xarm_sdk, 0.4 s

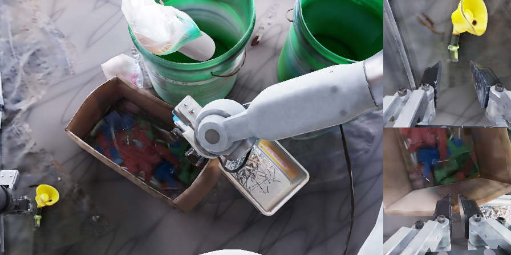R 352 -102 203, 12 10 -99, 54 -84 -2, 10. L 337 350 103, 0 0 -100, -21 -98 0, 33. Camera 103 -26 1188, 31 -7 -95, -24 -97 0
right.set_servo_cartesian([351.6, -102.5, 202.7, -178.7, -8.7, 32.3])
right.set_gripper_position(85)
left.set_servo_cartesian([337.3, 349.7, 103.4, -179.7, -0.1, -12.0])
left.set_gripper_position(275)

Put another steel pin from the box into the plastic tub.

right.set_servo_cartesian([374.1, -66.0, 171.1, -178.9, -10.3, 33.7])
right.set_gripper_position(87)
left.set_servo_cartesian([337.3, 349.7, 103.5, -179.7, -0.1, -12.0])
left.set_gripper_position(265)
